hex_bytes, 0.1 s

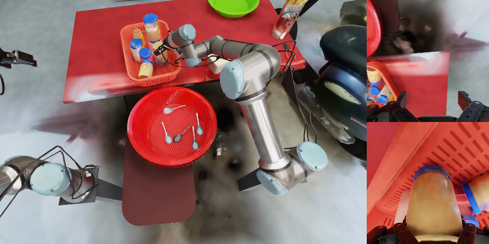R -161 824 893, -58 70 41, -58 -1 -81, 74. L -592 511 484, -3 88 47, -100 1 -8, 88. Camera 928, -1 90 44, 100 1 0

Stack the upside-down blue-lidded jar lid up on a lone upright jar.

7D483D71F8047A990C9FB800800800800800800000
